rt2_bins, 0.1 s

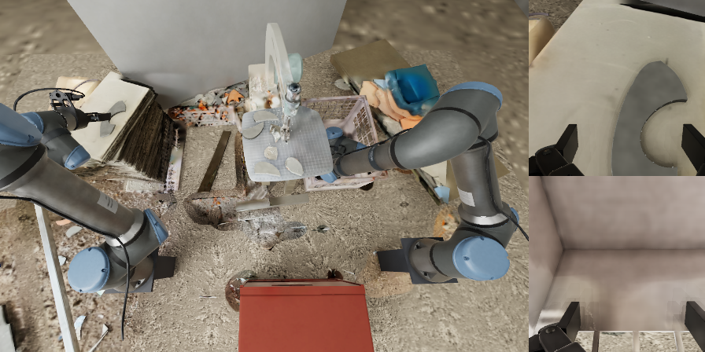R 375 -256 88, -48 -2 -87, 5 -100 0, 87. L 608 754 396, 70 0 -71, -1 -100 0, 87. Camera 1 74 1143, 38 -2 -92, -3 -100 1

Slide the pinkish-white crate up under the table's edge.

0 124 128 128 128 128 129 2 128 128 128 128 128 128 0
